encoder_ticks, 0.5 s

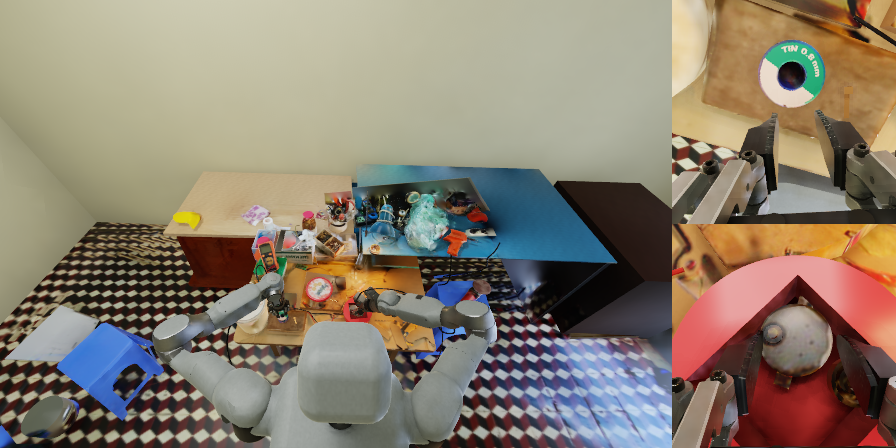R joints 16 49 -87 89 80 -23 0, 522 -69 31, 30 41 -86, 80 -60 0, 51. L joints -7 -31 58 -100 -157 24 -73, 434 278 101, 0 0 -100, 38 -92 0, 24. Camera -114 9 1317, 69 2 -72, 4 -100 1
2235,2602,1055,3059,2957,1786,2045,51,1964,1693,2703,912,258,2323,1217,24

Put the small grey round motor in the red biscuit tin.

2242,2592,1059,3074,2961,1778,2048,49,1973,1660,2706,927,267,2303,1219,24
